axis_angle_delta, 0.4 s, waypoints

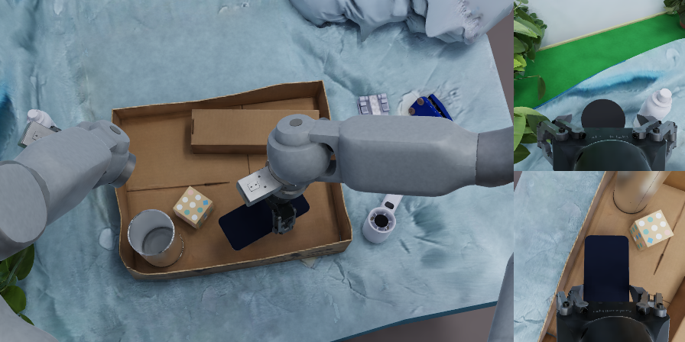R 414 -47 101, -1 18 -98, 95 30 5, 72. L 578 363 158, 33 56 -76, 86 -51 0, 101. Camera 99 35 1261, 33 -7 -94, -21 -98 0

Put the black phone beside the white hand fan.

right position: -1.9 -15.0 3.0; rotation: 0.02 0.32 0.95 4.0; gripper: 3.1
left position: 0.0 0.0 0.0; rotation: -0.57 0.78 0.24 0.1; gripper: 10.2
